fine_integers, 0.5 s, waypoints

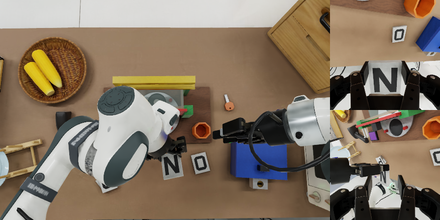R 484 -132 311, -14 70 -70, -25 -71 -66, 46. L 428 3 201, -36 -29 -89, 20 -95 23, 60. Camera 484 11 870, 13 1 -99, -1 -100 -1
48367,-13220,31144,-23512,2329,2832,4604,42778,298,20106,28100,2243,-5739,5985

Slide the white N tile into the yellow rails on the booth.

46399,-9711,30588,-21695,3593,2846,3352,45579,-75,23498,26492,4687,-6955,2016
